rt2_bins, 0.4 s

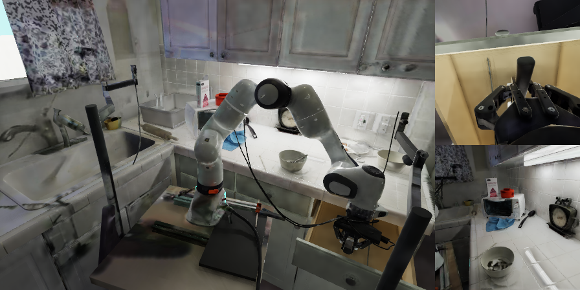R -100 -589 -88, -3 0 -100, 33 94 0, 28. Camera -877 -304 676, 86 26 -44, 29 -96 0

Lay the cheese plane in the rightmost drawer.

0 129 123 110 129 128 136 255
